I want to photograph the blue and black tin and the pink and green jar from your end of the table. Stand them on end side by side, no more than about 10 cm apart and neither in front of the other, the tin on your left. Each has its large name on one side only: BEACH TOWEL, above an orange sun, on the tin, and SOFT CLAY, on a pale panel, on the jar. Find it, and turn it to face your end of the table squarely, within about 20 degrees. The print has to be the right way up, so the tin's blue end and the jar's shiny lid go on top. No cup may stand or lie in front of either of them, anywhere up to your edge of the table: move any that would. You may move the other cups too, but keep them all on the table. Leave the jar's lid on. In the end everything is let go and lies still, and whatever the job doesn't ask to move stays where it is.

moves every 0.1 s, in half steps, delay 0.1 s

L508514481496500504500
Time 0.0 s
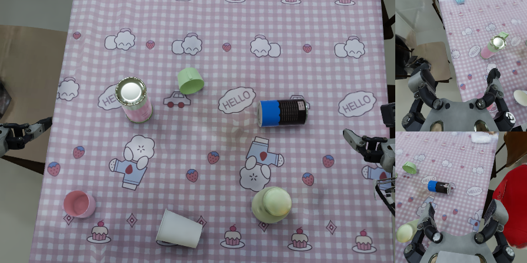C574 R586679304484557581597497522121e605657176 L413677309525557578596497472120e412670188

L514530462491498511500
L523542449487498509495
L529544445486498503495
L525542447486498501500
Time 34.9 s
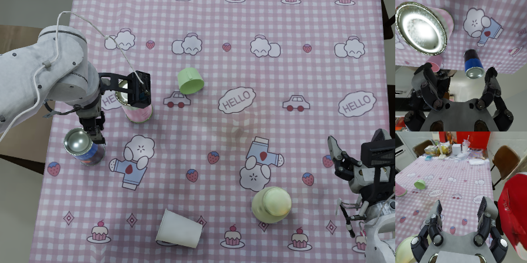C574 R576681299487526596599500513088e623629178 L447698312500600500511500401112e403603256

L544496542500482500500
L525498528500488500500
L520498520500490500500
L520498522500490500500
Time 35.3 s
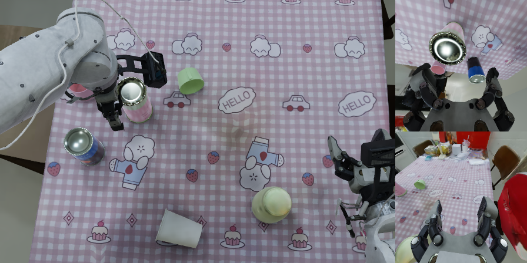C574 R576681299487526596599500513088e623629178 L454697319500600500521500402115e412605260

L526498521500492500500
L518498516500492500500
L515500513500494500500
L511500511500494500500
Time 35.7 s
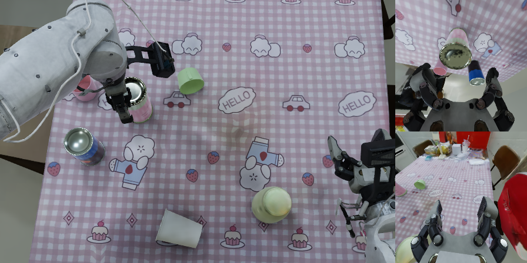C574 R576681299487526596599500513088e623629178 L458697323499600500527500404115e418606261

L513500509
L511498511500496498500
L513498509500496498500
L509500507500496500500
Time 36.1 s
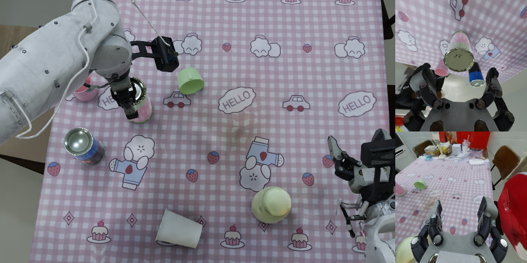C574 R576681299487526596599500513088e623629178 L460697325500600500530500405115e421607262

L506500503
hold
hold
hold
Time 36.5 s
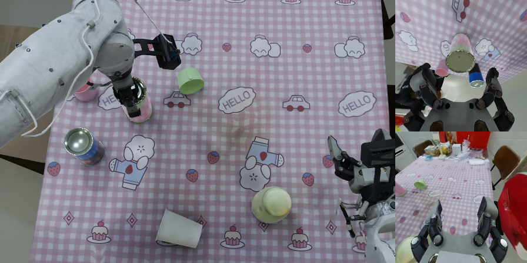C574 R576681299487526596599500513088e623629178 L461697326499600500531501405115e423608262

L502514500
L502528500
L502548498
L502558498
L500542496
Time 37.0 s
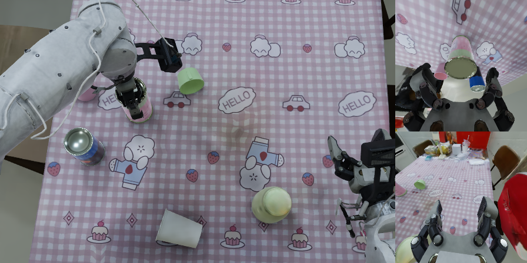C574 R576681299487526596599500513088e623629178 L462704326500600501531501405115e425611262

L500528496
L498524500
L500522498
L500514498
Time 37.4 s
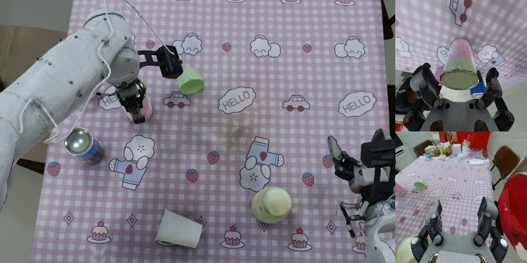C574 R576681299487526596599500513088e623629178 L462709326500600500531500405115e428615262

L500506500498500500460
L498504500498500500460
L498502500500500500460
L500502498500500500460
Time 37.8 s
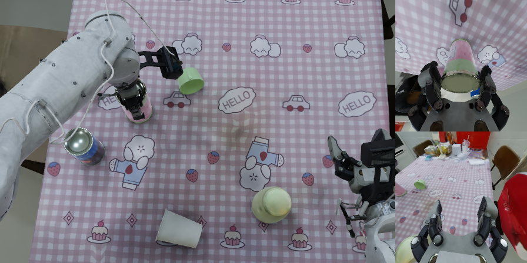C574 R576681299487526596599500513088e623629178 L462710326500600500532500405091e429616262

L500502498500500500460
L500502498500500500460
L500490498
L500480498
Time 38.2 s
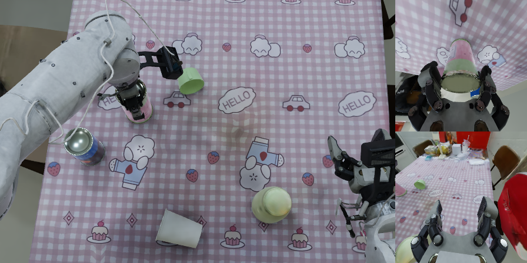C574 R576681299487526596599500513088e623629178 L462710326500600500532500405091e428615262

L500464500
L502450504
L503464506
L503484506
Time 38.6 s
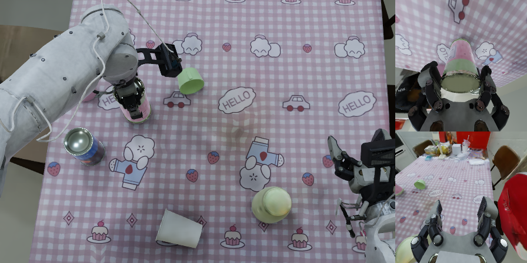C574 R576681299487526596599500513088e623629178 L461704325499600499532500405091e426612262

L500496502
hold
L500496502
L500496502
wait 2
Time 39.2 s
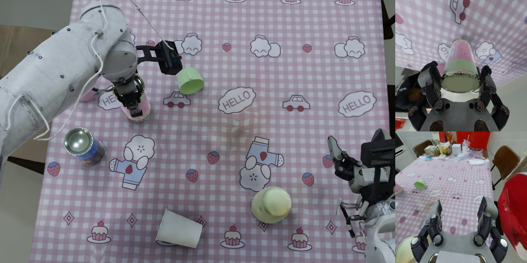C574 R576681299487526596599500513088e623629178 L462703325500600500532500405091e425611262

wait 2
L500490498500508500490
L500480496500516500490
L499484492500528500490
L499492488500536500490
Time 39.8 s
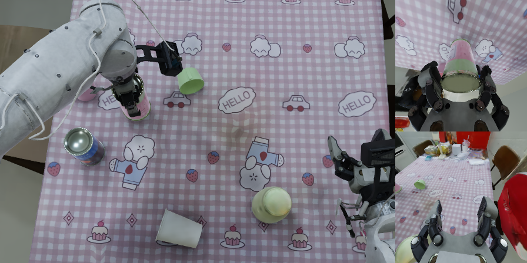C574 R576681299487526596599500513088e623629178 L462700325500600500524500403091e424610262

L496498484500538500490
L495498486500538500490
L497498486498538500490
L497500486498538500490
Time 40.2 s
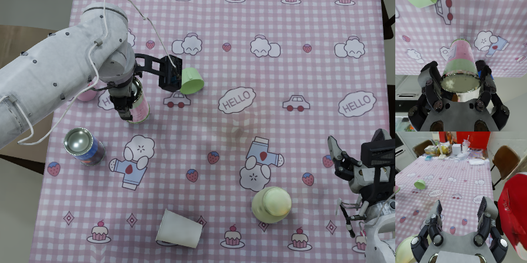C574 R576681299487526596599500513088e623629178 L461699322500600500497500400091e420607262

L496500484500538500490
L496500484500536500490
L500500484498538498490
L487498489500540504490
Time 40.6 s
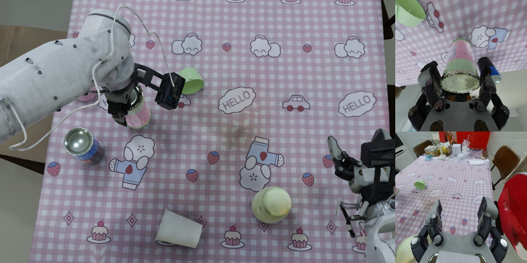C574 R576681299487526596599500513088e623629178 L462700319502600500470500405091e419603262

L481498490501538506490
L488500485500538504490
L494500482500538502490
L496500482498536500490
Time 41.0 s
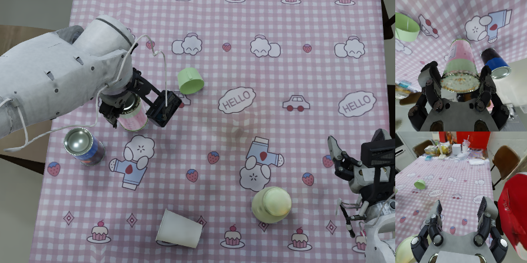C574 R576681299487526596599500513088e623629178 L460699317500600501444500417091e422594262

L496500484498536500490e514470499
L499500486500538500490e524462500
L489500487500538504490
L488500485500536502490
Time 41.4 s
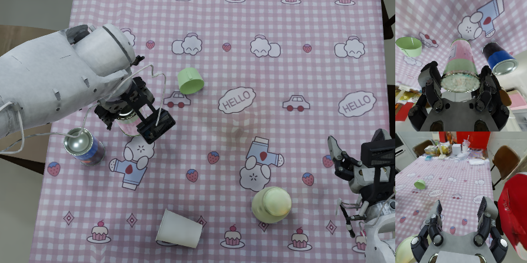C574 R576681299487526596599500513088e623629178 L460699315501600500424501435091e424590262

L494502484498538500490
L496500484498538502490e522474498
L495500486500536502490e522474498
L491500487500538502490
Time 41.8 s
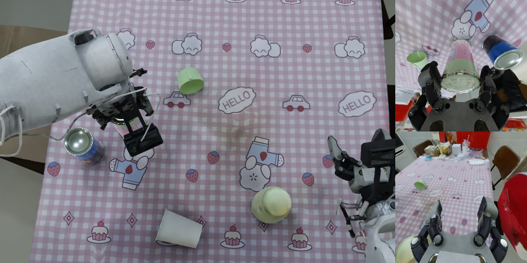C574 R576681299487526596599500513088e623629178 L460699312501600500409501458091e426586261

L489502487500538502490
L492502485498538502490
L494502482498538502490
L494502484500536502490
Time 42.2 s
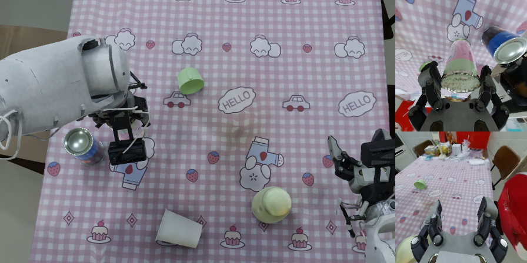C574 R576681299487526596599500513088e623629178 L459700309500600500401500486091e427582260

L494502484500536502490
L494500484498538502490
L492500485498538500490
L493502487500538500490e494492497
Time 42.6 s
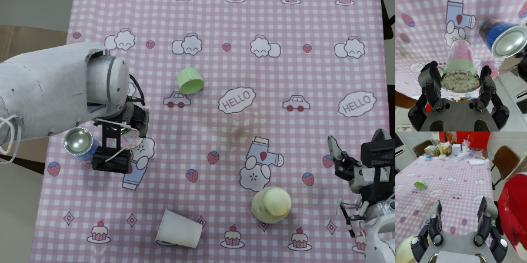C574 R576681299487526596599500513088e623629178 L458700307500600500401500513091e428580260

L492502485500536502490
L494502484498536502490
L494502484498538502490
L492504485500536502490
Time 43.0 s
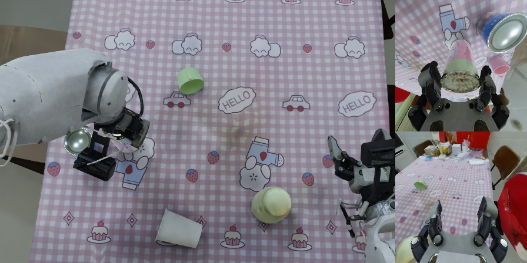C574 R576681299487526596599500513088e623629178 L458700304500600500410500543091e428578259

L492504485500536500490
L493502487500538500490
L493504487500538502490
L495504486500536502490
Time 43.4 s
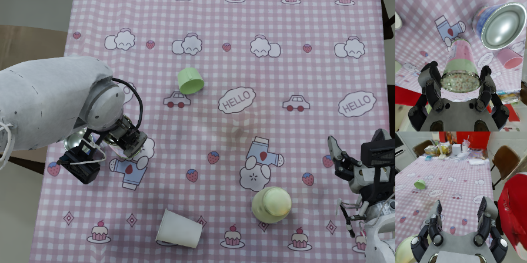C574 R576681299487526596599500513088e623629178 L457701301501600500423500563091e429576259

L495506486500536502490
L493508487500538502490
L493520489498528502490e498510504
L493526493498516502490e497518506
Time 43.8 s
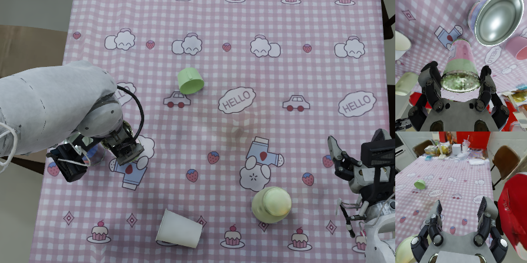C574 R576681299487526596599500513088e623629178 L456702299500600501444499583091e430576258

L498522496500508500490
L500516500
L498516500
L496518500
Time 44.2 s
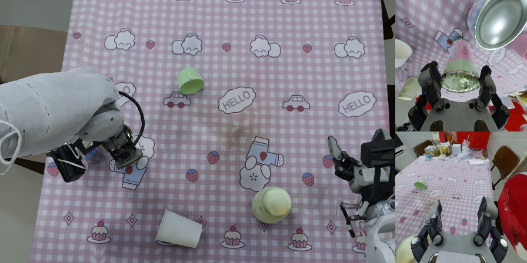C574 R576681299487526596599500513088e623629178 L457706298500600500447500585091e430578259

L496518502
L496512502
L496510502
L494514503
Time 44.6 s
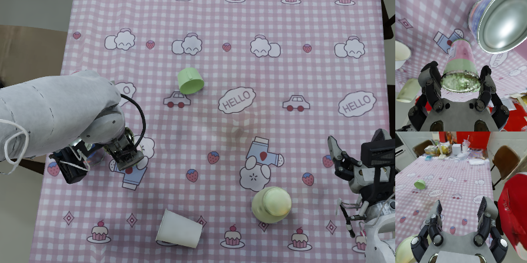C574 R576681299487526596599500513088e623629178 L457708298500600500447500585091e430580260

L494512503
L496506502
L496502502
L496502502
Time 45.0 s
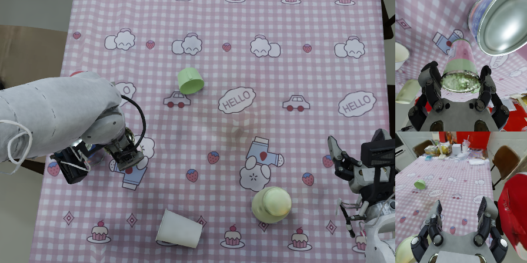C574 R576681299487526596599500513088e623629178 L457710298500600500447500585091e430581260

L496502502
L496502500
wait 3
L498502500498500500519
L498500500498500500519
L498484500500500500516
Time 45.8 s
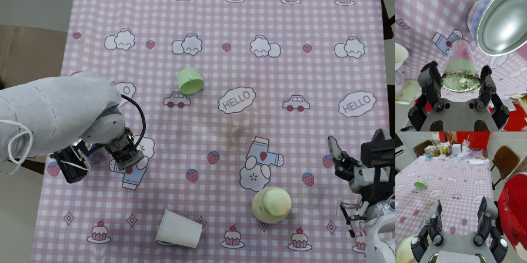C574 R576681299487526596599500513088e623629178 L456710298500600500447500585099e430581260

L502468498
L500440498
L498424496
L487410491
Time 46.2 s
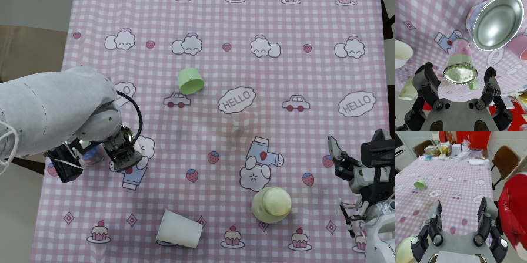C574 R576681299487526596599500513088e623629178 L455702298499600500447499585108e429575258

L476404482
L463404476
L457408474
L453412471e442442441
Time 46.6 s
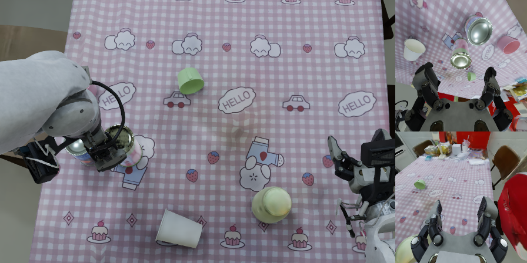C574 R576681299487526596599500513088e623629178 L449684294500600500447500585108e422561249

L451414471e441448436
L453414469
L453412471
L472446483
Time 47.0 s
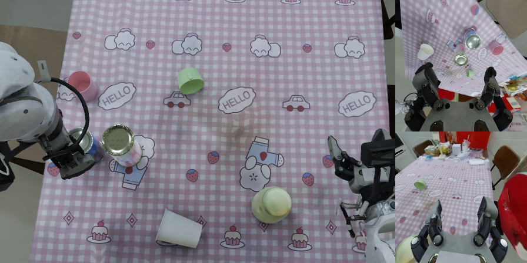C574 R576681299487526596599500513088e623629178 L439667288500600500447500585108e412551238

L492482497
hold
hold
hold
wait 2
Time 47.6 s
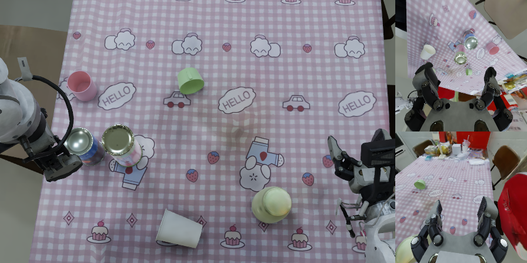C574 R576681299487526596599500513088e623629178 L437663286500600500447499585108e409548232

hold
hold
hold
hold
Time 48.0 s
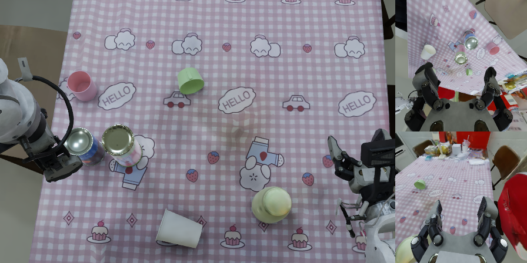C574 R576681299487526596599500513088e623629178 L437663286500600500447500585108e409548233

hold
hold
hold
hold
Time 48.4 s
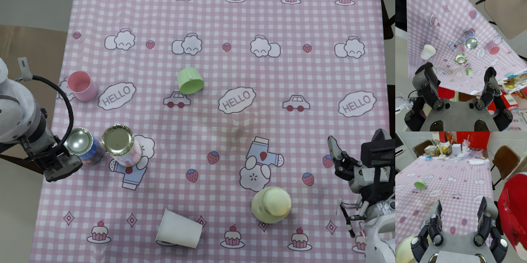C574 R576681299487526596599500513088e623629178 L437663286500600500447500585108e409548233

done
